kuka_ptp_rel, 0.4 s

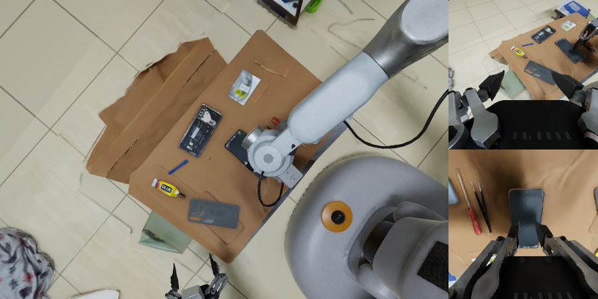R joints 25 70 -81 92 -11 6 -67, 410 -13 41, -1 0 -100, 16 99 0, 31. L joints 111 -18 -62 -117 -56 25 22, 417 306 162, 57 -45 -68, -61 -79 0, 92. Camera 476 66 966, 3 -5 -100, -83 -55 0

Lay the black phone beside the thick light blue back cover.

R: PTP_REL {A1 0.08, A2 0.15, A3 -0.20, A4 -0.07, A5 0.10, A6 -0.05, A7 0.15}
R: GRIP(35.9)
